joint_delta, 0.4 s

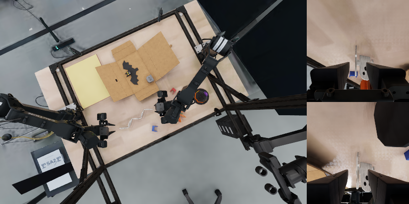R joints 33 116 75 -21 30 43, -177 -22 63, 20 61 -77, -95 31 0, 31. L joints -52 62 25 -19 -18 -24, -175 260 75, -24 -58 -78, 92 -38 0, 30. Camera -201 4 871, 8 -3 -100, -43 -90 -1

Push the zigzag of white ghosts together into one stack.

R500500500500500500499 L466495493497481470499
